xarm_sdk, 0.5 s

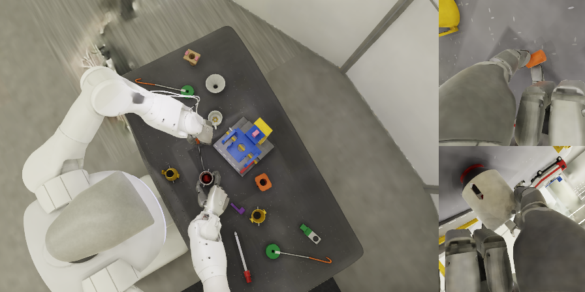R 366 -5 58, 1 72 -70, -100 2 0, 53, tips -53 -67 198, -51 -130 198, -23 -77 97, -4 -81 91, 15 -88 82. L 411 150 42, -33 9 -94, 90 -27 -35, 11, tips -40 87 193, -40 107 193, -21 75 100, -1 76 94, 18 83 84. Camera 385 -87 1322, 8 14 -99, 87 -50 0
right.set_servo_cartesian([365.7, -4.6, 58.2, 179.8, 45.7, -91.3])
right.set_gripper_position(473)
right.move_thumb(-53.1, -66.5, 198.5)
right.move_index(-51.2, -130.5, 197.7)
right.move_middle(-23.1, -77.4, 96.7)
right.move_ring(-3.6, -80.5, 90.8)
right.move_little(15.5, -87.7, 82.0)
left.set_servo_cartesian([411.0, 149.6, 41.6, -159.7, 0.5, 73.8])
left.set_gripper_position(95)
left.move_thumb(-39.7, 87.4, 193.0)
left.move_index(-39.6, 106.6, 192.6)
left.move_middle(-20.6, 75.4, 100.5)
left.move_ring(-1.0, 76.1, 94.2)
left.move_little(18.2, 82.8, 84.5)

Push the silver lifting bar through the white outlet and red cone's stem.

right.set_servo_cartesian([365.6, -4.5, 58.3, 179.7, 45.6, -91.4])
right.set_gripper_position(85)
right.move_thumb(-53.0, -66.4, 198.5)
right.move_index(-51.3, -130.7, 197.7)
left.set_servo_cartesian([409.7, 142.8, 40.7, -160.2, 0.2, 74.2])
left.set_gripper_position(0)
